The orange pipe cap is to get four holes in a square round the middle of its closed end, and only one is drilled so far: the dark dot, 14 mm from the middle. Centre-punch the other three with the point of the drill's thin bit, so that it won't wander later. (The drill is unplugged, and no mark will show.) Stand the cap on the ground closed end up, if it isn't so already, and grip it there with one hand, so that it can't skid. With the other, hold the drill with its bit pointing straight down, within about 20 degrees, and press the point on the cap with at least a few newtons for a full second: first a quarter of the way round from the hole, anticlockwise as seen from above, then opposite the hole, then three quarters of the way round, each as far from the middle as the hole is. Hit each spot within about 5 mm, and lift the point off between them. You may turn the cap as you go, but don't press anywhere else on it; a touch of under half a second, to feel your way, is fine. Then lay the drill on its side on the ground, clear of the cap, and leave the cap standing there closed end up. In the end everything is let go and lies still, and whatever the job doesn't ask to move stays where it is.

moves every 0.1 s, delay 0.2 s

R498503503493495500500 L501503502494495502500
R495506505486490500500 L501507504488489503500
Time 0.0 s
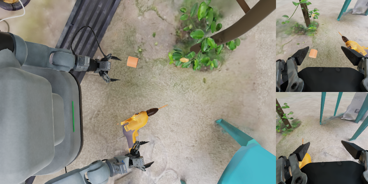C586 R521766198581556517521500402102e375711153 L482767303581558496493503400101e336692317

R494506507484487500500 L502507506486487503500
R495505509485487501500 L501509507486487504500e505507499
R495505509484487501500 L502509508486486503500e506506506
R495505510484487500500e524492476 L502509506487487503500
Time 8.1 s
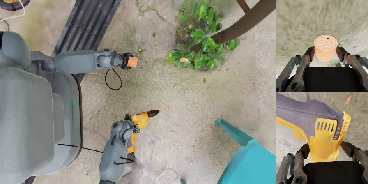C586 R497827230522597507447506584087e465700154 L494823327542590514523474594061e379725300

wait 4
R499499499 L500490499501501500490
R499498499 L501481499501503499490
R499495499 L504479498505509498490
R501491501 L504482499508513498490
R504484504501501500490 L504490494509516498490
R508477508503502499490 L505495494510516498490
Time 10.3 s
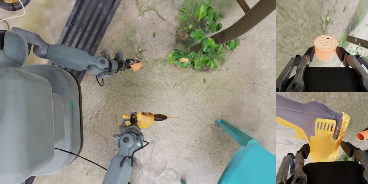C586 R501798238513593533480470593087e462689137 L501814321562576519570435531061e374718325

R519462530516512505490 L503500495513513499490
R518462531515511506490 L504500494513514499490
R518462532515511506490 L505500496513514499490
R519463531515512506490 L505500495513513499490
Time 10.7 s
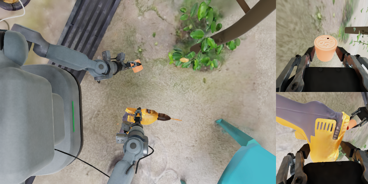C586 R504788246510587548500452588087e460688135 L502813319568571520572430503061e375717328

R518464531515511507490 L504500495514513499490e504501502
R516465531515510508490 L504499495514512499490e503501499
R515465533515510508490 L503501495514511500490
R514464535515510509490 L504501495515512500490
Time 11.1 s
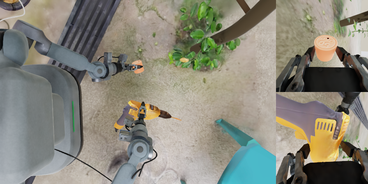C586 R506779255507579561521439577087e459689135 L505812318573565520568431475061e377716331

R513465535515509510490 L505500496515512499490
R513465535515509509490 L504500496515511499490e504502500
R512465536515509510490e499513513 L504500495515511500490e503503497
R510465537515508511490 L503501495515510500490
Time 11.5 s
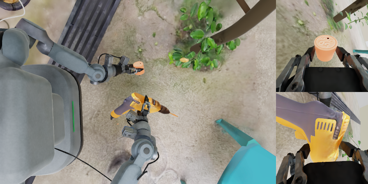C586 R508771265504569572541433562087e458692137 L507812316578559521560438450061e380716333

R509466537514507511490 L504500496515510499490
R509467536513507511490 L504501496515510499490
R508468537514507512490 L504501497516510500490
R507468538514506513490 L504500496516510500490e504504494
